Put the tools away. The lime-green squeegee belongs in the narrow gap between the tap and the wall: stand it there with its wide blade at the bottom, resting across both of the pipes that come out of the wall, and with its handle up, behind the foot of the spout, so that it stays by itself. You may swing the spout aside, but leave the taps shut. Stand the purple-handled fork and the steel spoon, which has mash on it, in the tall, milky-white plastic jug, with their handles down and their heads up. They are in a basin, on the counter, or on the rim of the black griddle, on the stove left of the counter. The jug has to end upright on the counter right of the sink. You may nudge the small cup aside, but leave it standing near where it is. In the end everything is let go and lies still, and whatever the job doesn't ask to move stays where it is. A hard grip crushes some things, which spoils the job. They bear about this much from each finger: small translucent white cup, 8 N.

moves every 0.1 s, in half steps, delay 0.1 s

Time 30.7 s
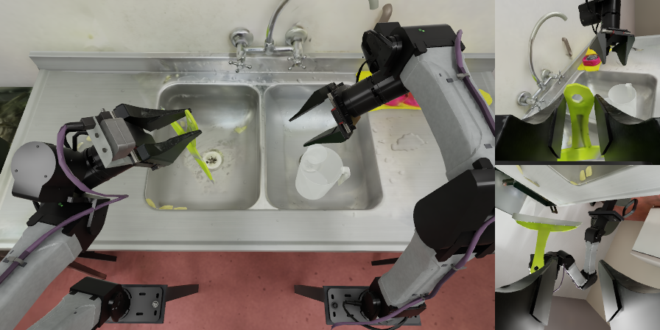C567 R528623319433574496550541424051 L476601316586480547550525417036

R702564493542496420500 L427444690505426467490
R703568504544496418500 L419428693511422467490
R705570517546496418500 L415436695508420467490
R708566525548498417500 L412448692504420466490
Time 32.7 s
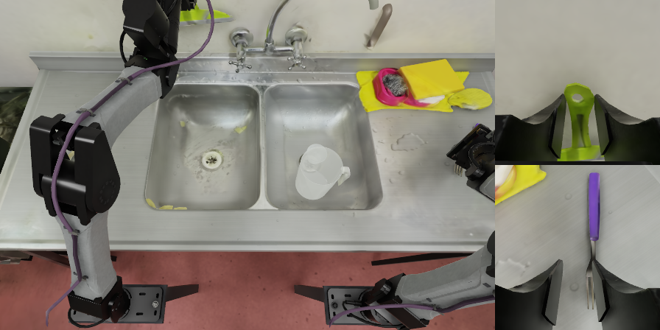C567 R645668332547551572582506443037 L460594406507466594599491490036

R527494497503508484500 L505512507
R524500494501508487500 L504510504
R522502493501508487500
R519502493501508490500 L500496500
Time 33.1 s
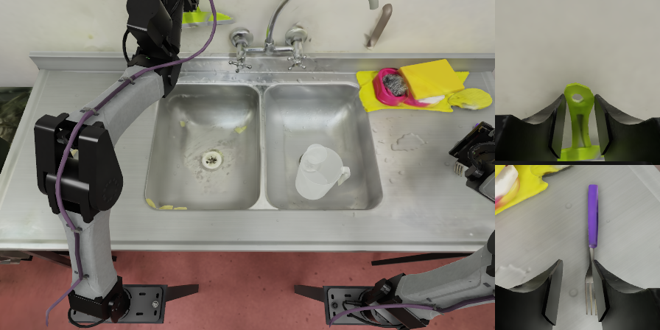C567 R646667333548547574582505443037 L461596407506468595599491490036

R518498495501506493500 L499492499
R515494498501506493500 L499494499
R510492498 L499496499
R506496500 L499496499
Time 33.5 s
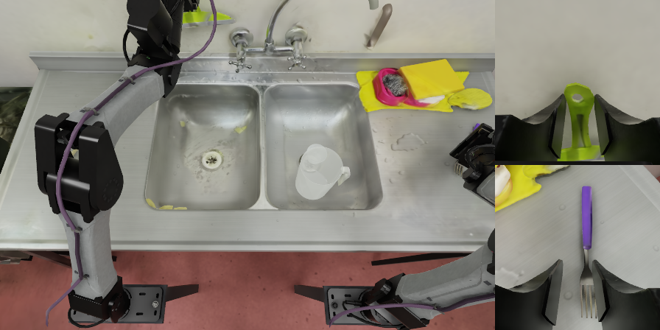C567 R648667332551545573581502441037 L461596407506468594599491490036

hold
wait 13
R504506498 L517502502
R513512498 L534506504503502497490
R515522498 L558514507504504496490
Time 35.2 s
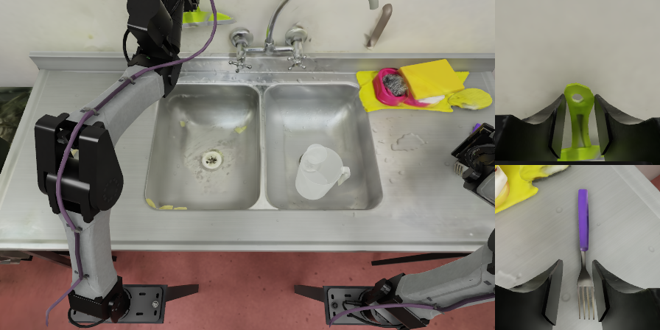C567 R649667332553545572580501441037 L462596407506468594599491490036

R521526497501498501500 L579522511505506494490
R519518503 L587530513505506494490
R515508510507496495500 L584530514503504494490
R511500515508494494500 L577524510503502494490
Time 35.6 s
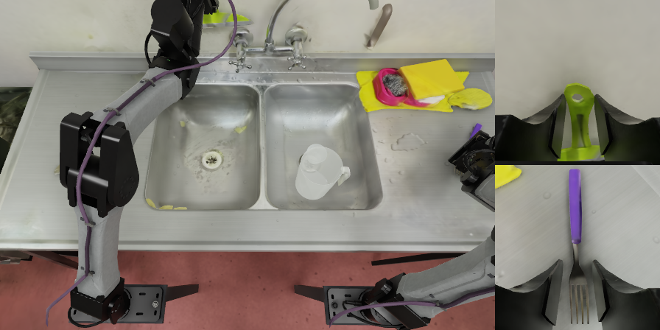C567 R650674330553549570579501439037 L474599409510465593598490486036

R505504512507496495500 L571514507
R503506508504496498500 L568514505500500497490
R500510506 L570518506
R497510503 L571530507492500500490
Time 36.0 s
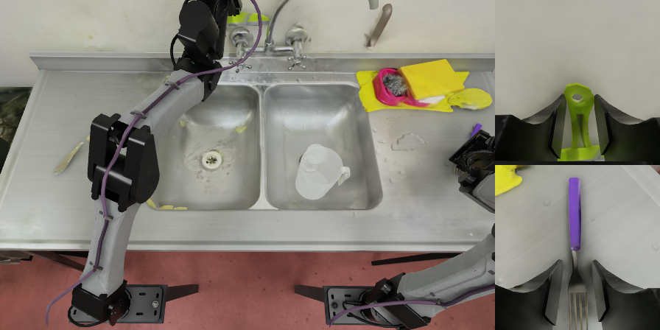C567 R652674331554545571580501440037 L486598409511461592598488483036

R497510503 L573542509486498504490
R496510502500496503494 L573552511483498507490
R496510502500496503494 L573558511483498507490
R496510502500496503489 L559566512481500507490
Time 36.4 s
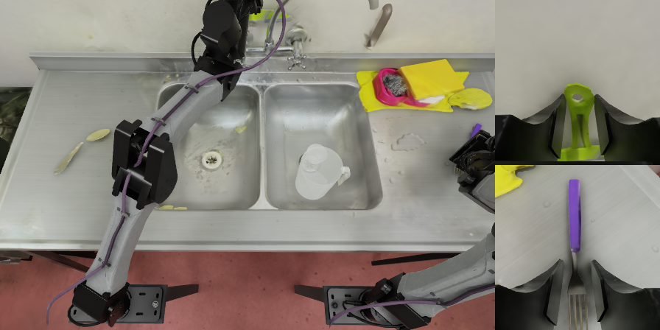C567 R652674331554545571580500440033 L498597409512459591597486481036

R494510500500496503493 L543574515479500508490
R494510500500496503471 L526578515479500508490
R494510500500496503475 L515572516481500507490
R494510497497498503487 L512564513482500505490
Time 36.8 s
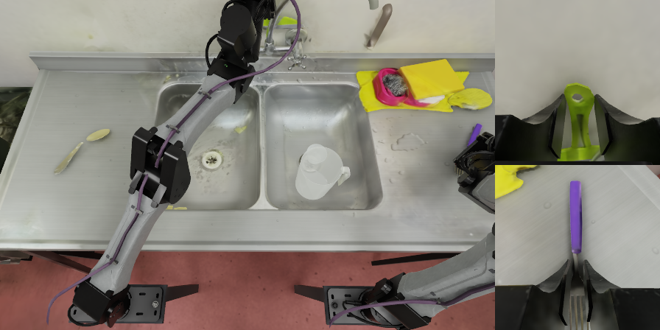C567 R652674332553544572580501440015 L505602410513463592597487481036

R494510497497498503487 L512554511486500504490
R494510497497500503487 L510544506487500502490
R496510496 L509538505489500501490
R496508496 L509536505489500501490
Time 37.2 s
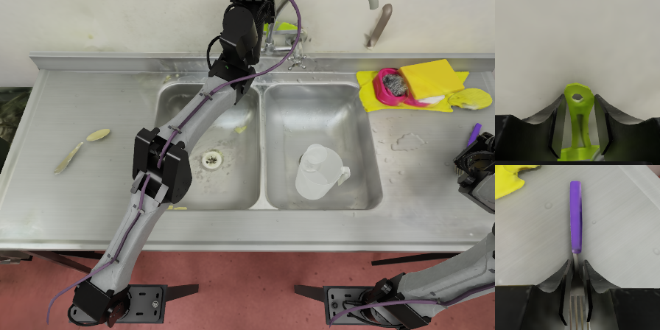C567 R652674332553544573581501441015 L505606410513466593598488482036

R496510496 L510536504490500502490
R496508496 L510534504490500502490
R496508496 L510534504490502502490
R496508496 L510532504492502500490
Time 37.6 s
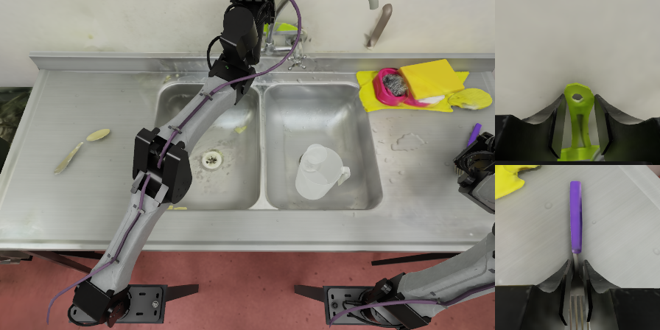C567 R652674332553544573581501441015 L505607411513467593598488482036

R496508496 L506524503494502500490
R496508496 L504514501
R496508496 L501504501
R496508496
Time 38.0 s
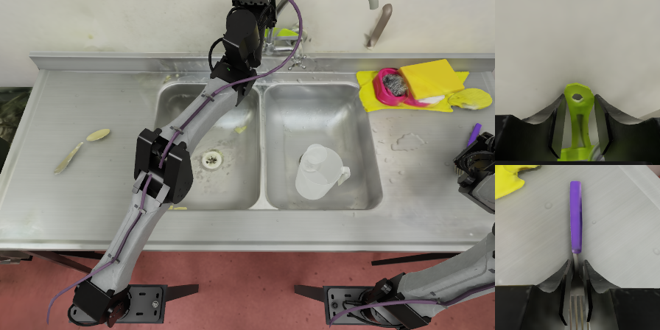C567 R652674332553544573581501441015 L506610411514470594598488482036

R496508496
R496508496
R497508497
R497508497
R497508497
R498508496
R498480496 L500504500497500500490
R498454496 L500506500496500502490
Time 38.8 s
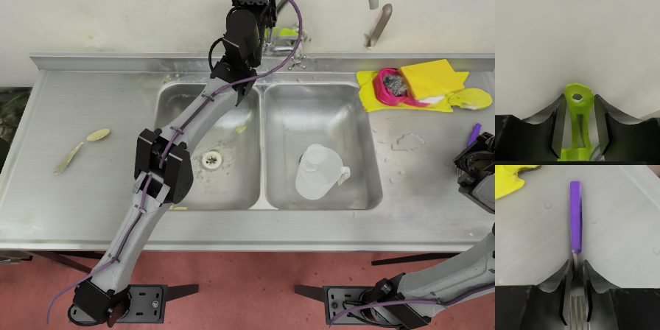C567 R652674332553544573581501441015 L506610411514469594598487482036

R483418495495496503490 L500508500493500502490
R470386495492494503490 L500510500490500502490
R429374493482486502490 L500510500490500502490
R395368497476478497490 L500510500489500501490
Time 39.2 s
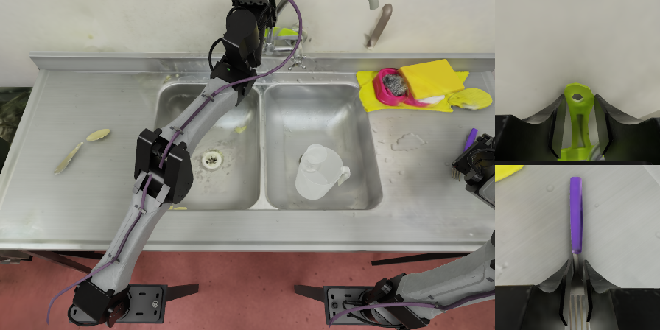C567 R647673327548555568581502441014 L506610411514469594598487482036

R364370502470470495490 L500510500490500502490
R355376497467468495490 L500510500490500502490
R359386487464470495490 L500510500490500502514
R360394477461472495490 L500510500490500502510
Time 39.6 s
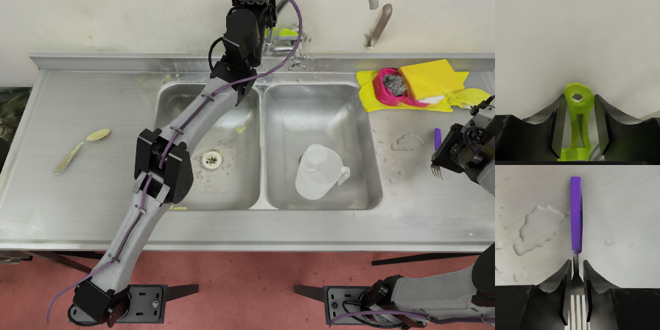C567 R621664326529573561591499458014 L506610411514470594597487482036

R357398471461474495490 L499506499492498503509
R355400470461474495490 L510498495496504504500
R354400469463476496490 L512484492503504503500
R354402469463478499490 L514478491506506503500
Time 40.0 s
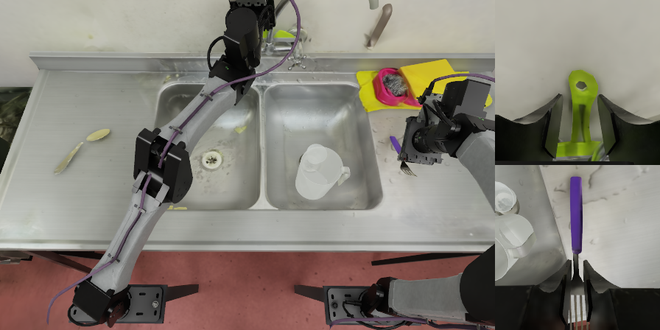C567 R593657321513590542598495481014 L504614412510477597598486486044

R352414467462480501490 L509474475506506503500
R352432465456482504490 L502472459506506503500
R358446461456484504490 L477462426510504498500
R362452463459484504490 L451430402519502490500
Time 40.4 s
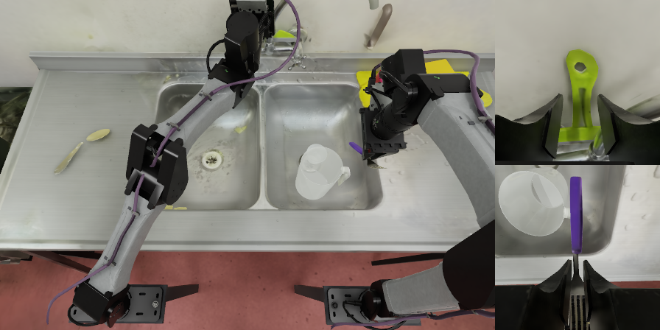C567 R567649318504598520600496500014 L504621409514486598598490485044

R405474471475492504490 L408412383525500487500
R447496482489498503490 L374388383532498483500
R483494492 L348400397522500487500
R496486504509506502490 L331422419512504492500
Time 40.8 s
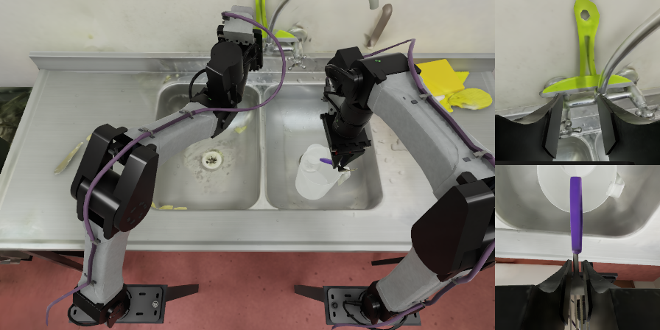C567 R551649313502600501600498510014 L496625387520494598598494479044

R498480511511504502490 L317458438496506502500
R496480513511504502490 L318490445485510508500
R498480514513504501490 L332520442473516516500
R498480514513504501490 L343544438463522521500
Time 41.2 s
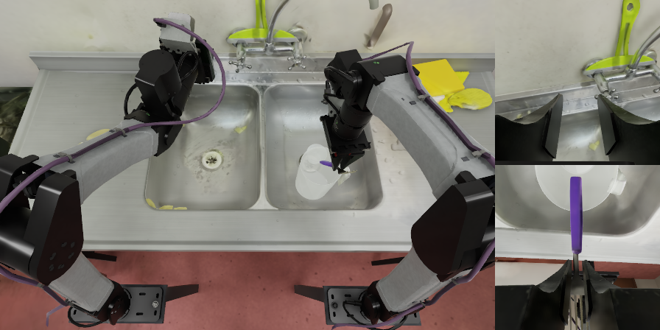C567 R551650312502600500600498509014 L468622375524502597597495477044

R499480513513502501490 L347558434459524525500
R499480513513502501490 L346568429456526528500
R499480513511500502490 L347574425455528532500
R499482513511500502490 L347576422454528534500
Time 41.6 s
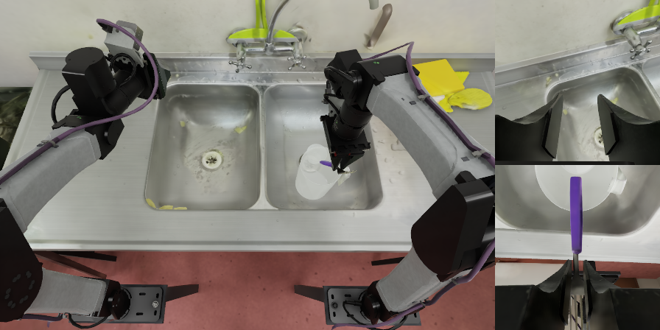C567 R551650312502600500600498507014 L443631365531527591595497469044

R499482513510500501490 L348574421454530534500
R498486511510500501490 L347558425458532532500
R498492511507500501490 L343552430461534535500
R498496509 L342570428457534534500
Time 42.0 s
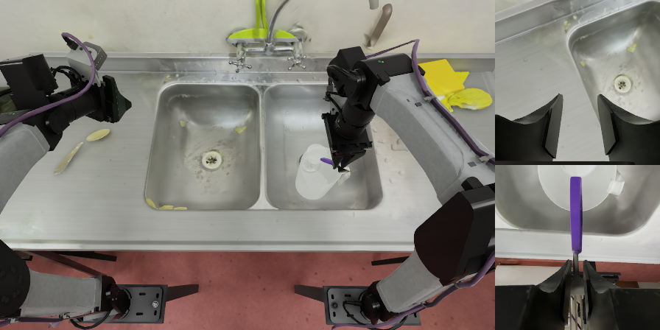C567 R551648313501600504600498507014 L418641352534554577592499460044

R499500507 L343594421449534533500
R499500504 L342600413445534531500
L341596411447534533500
L338590409447534533500
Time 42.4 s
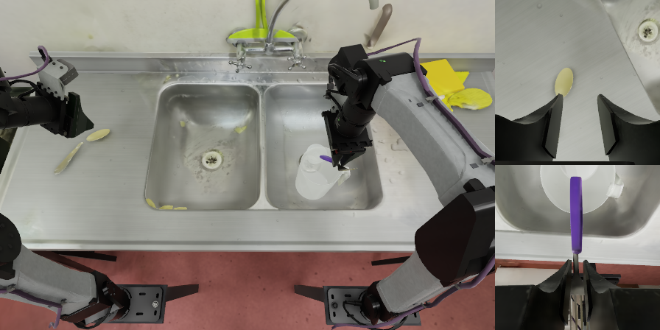C567 R551647313501600506600499507014 L394651343534574558586500449044

L365598420455530529500
L391606430462526525500
L435596447474518517500
L454578470484512512500
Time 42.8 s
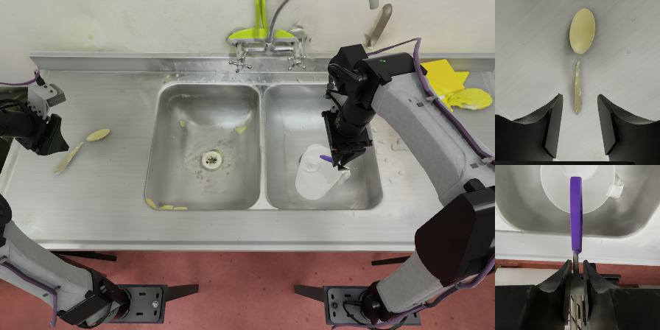C567 R551647314501600506600499507014 L377664333531587538580498439044

L462552482491508510500
L468546485493504507500
L468544485493502507500
L469542486493500505500
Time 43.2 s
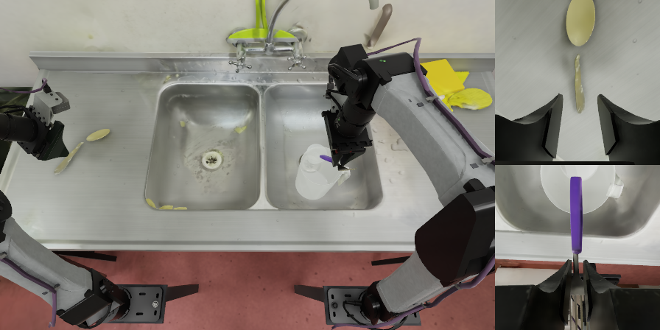C567 R551647314501600506600499507014 L376667332531589535577499436044

L468540488495500506500
L468540488495500506500
L471534490495500506500
L480522493
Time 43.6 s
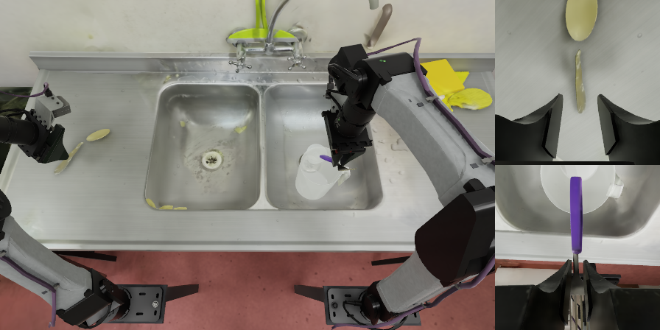C567 R551647314501600506600499507014 L374670331530590533577498436044

L490508499
L497500503
hold
hold
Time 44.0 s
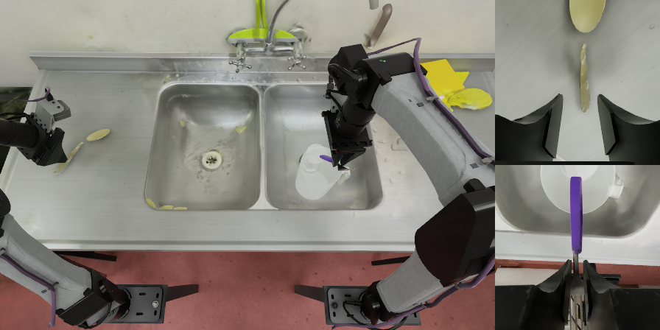C567 R551647314501600506600499507014 L371672330528590532577499436044

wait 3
R500524506497500500490 L504510496501498499500
R501546511494500500490 L507520493501496499500
R501582520490500499490 L507532493
R503616521484498499490 L501530501
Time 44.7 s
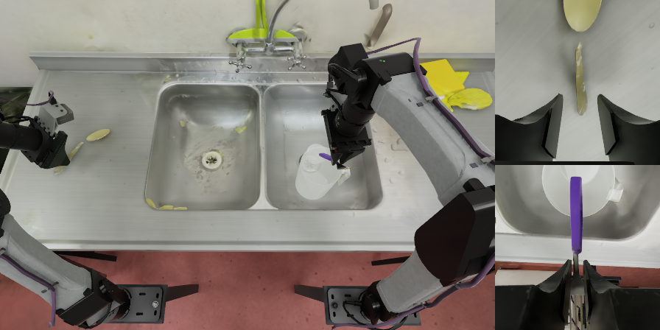C567 R550649315500600507600499507014 L373675329529591531577497436044

R505638515480498498490 L495520509504496501500
R506640514483498498490 L494516510504496501500
R505628512489498501490 L495516509
R502622510493498502490 L499522504
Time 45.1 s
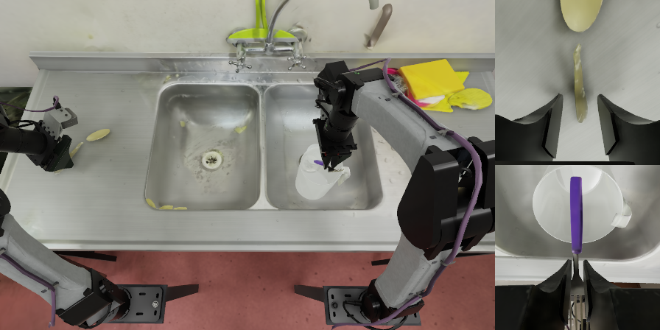C567 R550666319502600500600498506014 L372678329528590532577499436044

R504612504496496502490 L500522500
R504604498496496502490 L500520500
R504588493495496503490 L501518499
R505576491493496502490 L503518497
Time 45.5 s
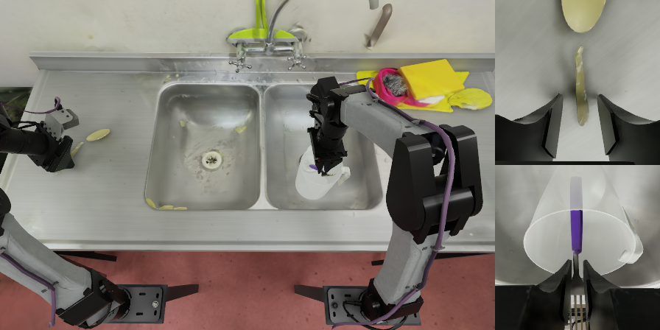C567 R550680321502600501600498506014 L372680329528590532577500436044

R506562487493498502490 L503518497
R506552484492498500490 L503518497
R507542477490496502490 L503518497497496497492
R507534477489496501490 L503518497497496497492
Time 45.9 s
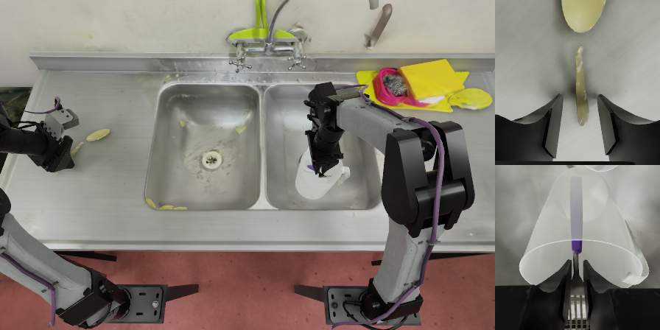C567 R550685323502600502600498506014 L372680329528590533577500436043

R507532474489496501490 L504516496497496497495
R507530474489498501490 L504516496
R507530474489498501490 L505518494497496497500
R507530474489498501490 L505516494497496497500
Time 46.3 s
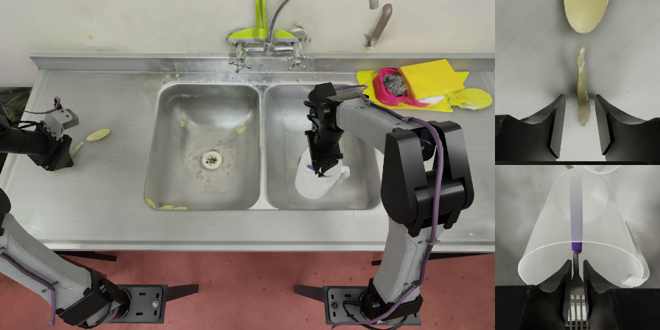C567 R550686323502600503600498506014 L372680330527590533577500436038

R507526477489498501490 L505516494497496497463
R505516483492498500490 L505516494497496497463
R501504493 L505514494497496497481
R498498496 L503514494497496497487
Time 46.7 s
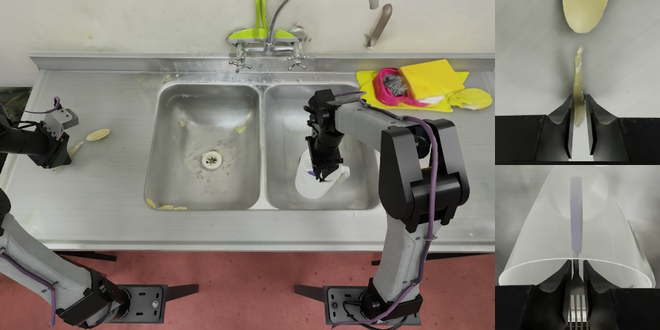C567 R551689320502600498600498507014 L372680330528590533577500436014

R497498497 L504514496497498497487
R497498497 L503514494497498497487
R500498497500500500518 L504514496
R500498497500500500518 L504514496
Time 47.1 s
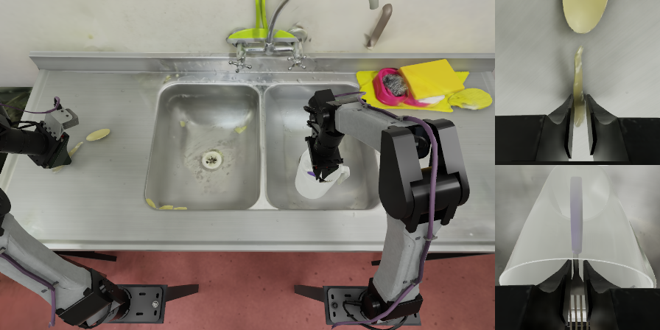C567 R551689320502600498600498507015 L372680330527590533577500436014

R500498497500500500515 L503514494
L503512494
L504514496
L504514496
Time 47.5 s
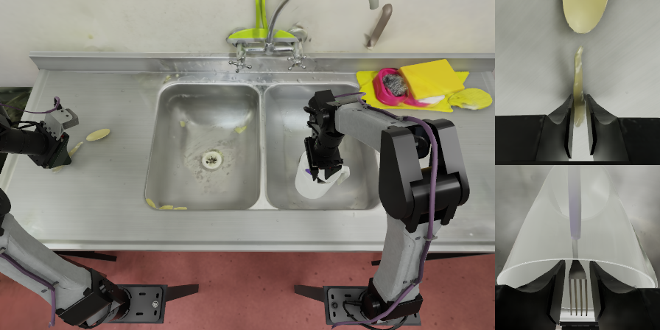C567 R551690320502600497600498507031 L372680330527590533577500436014

L503514494
L503506494
L504498496
L504498496
hold
R499480504
R500464506
R499438507
R498412511
R497392519
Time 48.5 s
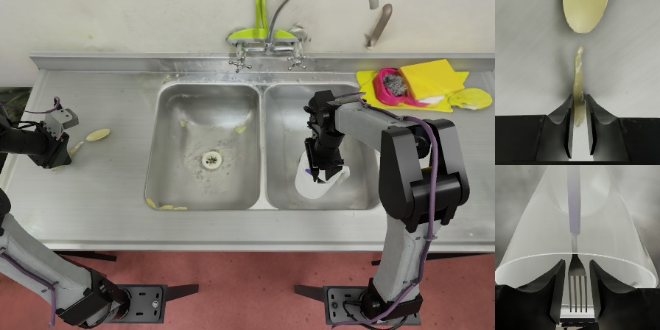C567 R551688319502600495600498507031 L372680330527590533577500436014

R497384519
R500400508
R501422499
R504446493
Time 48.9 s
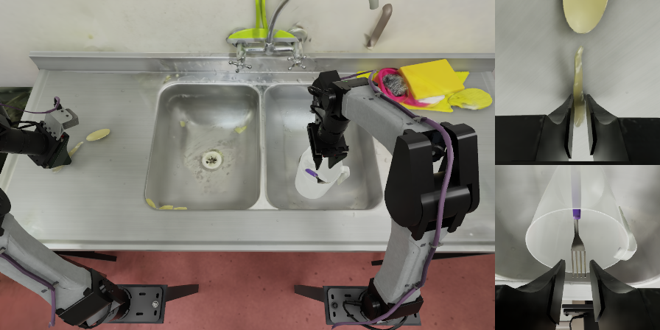C567 R550675323501600499600499507031 L372680330527590533577500436014

R504462493
R501468499
R500470503
R500470506
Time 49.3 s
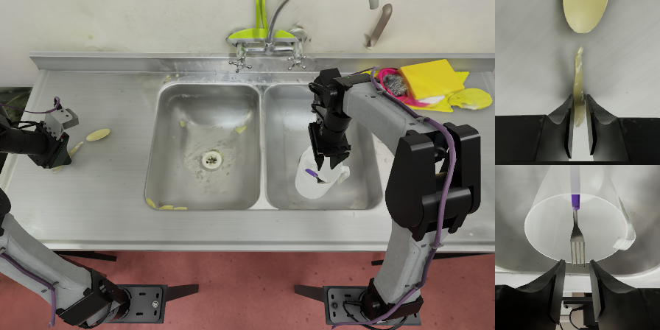C567 R551673321502600496600498507031 L372680330527590533577500436014

R499470507
R499474507
R500480506
R501492501
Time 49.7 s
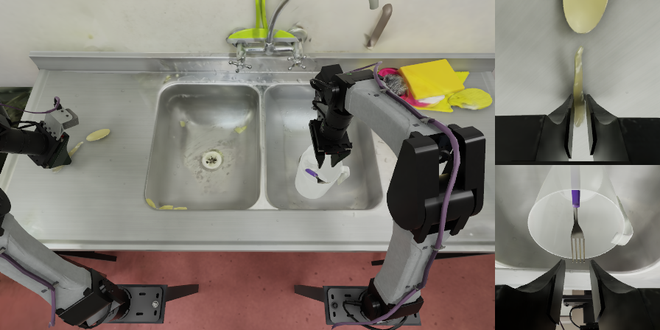C567 R551670322502600497600498507031 L372680330527590533577500436014

hold
hold
hold
hold
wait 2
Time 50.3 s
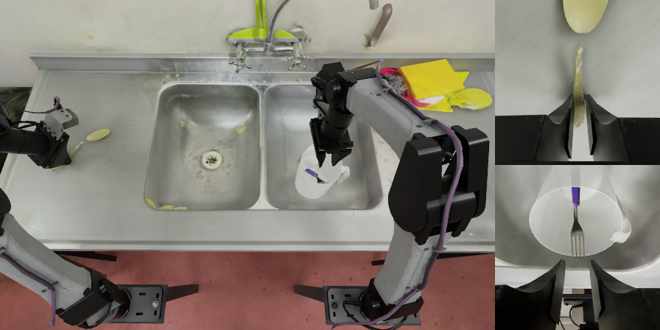C567 R551669322502600498600499507031 L372680329527590533577500437014

hold
R485486505513490509500 L501472499
R468470509527480521500 L501446499
R443444516547466537510 L515418510503504497490
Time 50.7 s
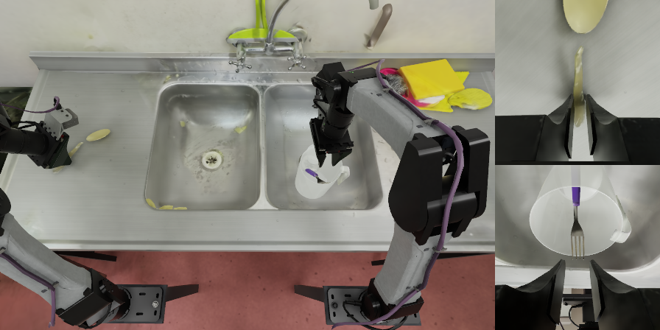C567 R550668322500600499600500509031 L373679329528590532578498437014

R422424527564456549510 L527398527507508498490
R409416539574450558513 L572408554517520493490
R396416547577446561507 L618422575525532484490
R389420549579442562511 L659432589530542478490
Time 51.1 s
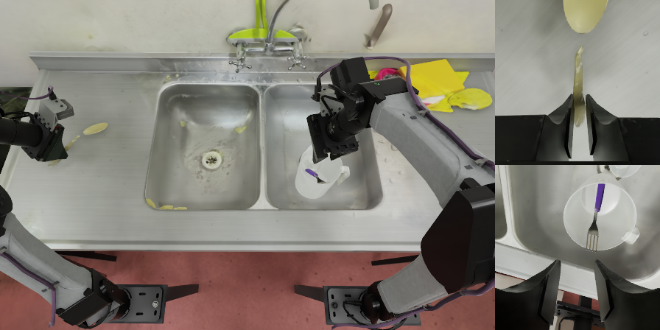C567 R544656321477595523595516527044 L376673332531590530576496435014

R385418550580440563507 L671432594534544474490
R384410549584438565511 L671428588537544471490
R384400549589438566507 L669428581538542470490
R384390549590440567510 L674428569536542468490
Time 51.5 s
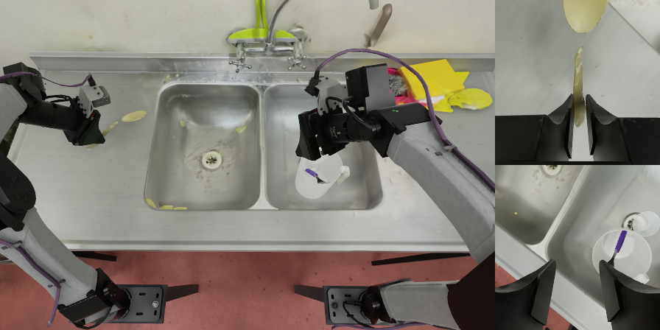C567 R532646324445573541578528556057 L402669342549583528559492420014

R386380546590440567507 L678430562538544467490
R405390541580448558507 L683428553538544464490
R421400531571456547500 L684426546539544462490
R444424520551470532500 L685424533536546460490
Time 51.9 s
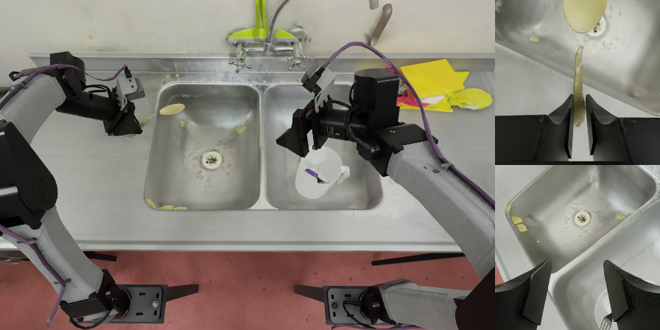C567 R519636329419539544555524580067 L430665347566572521540490409014

R462450512535480521500 L685422523534546458490
R473470506522488514500 L685422506531546456490
R479484503515490510500 L684424498530546454490
R483490501512492508500 L680424481527546455490
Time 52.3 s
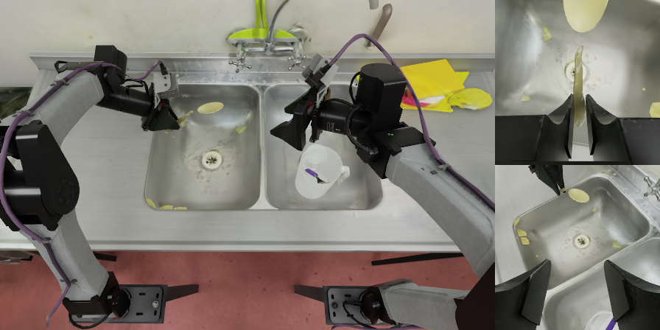C567 R515629331413526542546516587067 L457660346580559509517492402014

R483492501509494508500 L678424471526548453490
R486494504507496507500 L644432473522540458490
R489494503507496504500 L614438481519532463490
R492494506506498503500 L566450498518520471490
